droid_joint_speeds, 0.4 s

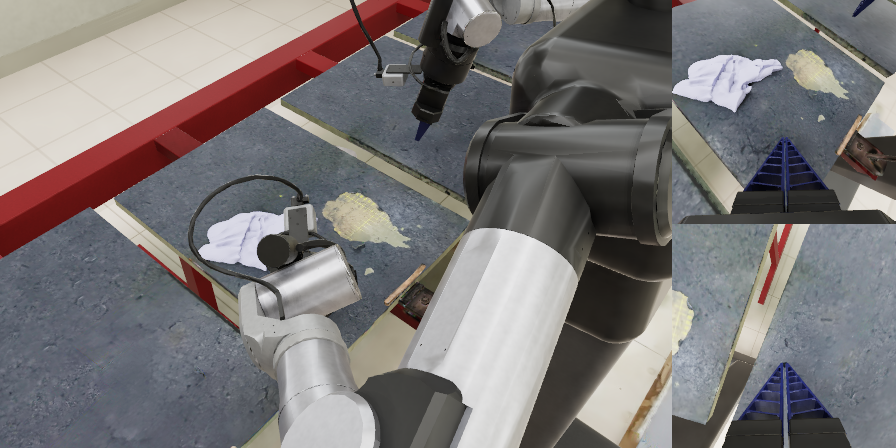R joints -48 -58 45 -111 -59 81 -57, 383 -199 48, 24 10 -97, 40 -92 0, 6. L joints 16 73 -12 -129 73 32 106, 284 209 52, 42 -55 -72, -70 -70 14, 4. Camera -90 595 745, 45 -52 -73, -75 -66 0

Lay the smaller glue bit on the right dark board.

[0.27, -0.17, -0.16, 0.04, -0.03, -0.16, -0.27, 1.00, -0.11, -0.42, -0.24, -0.20, -0.81, 0.16, -0.13, 1.00]
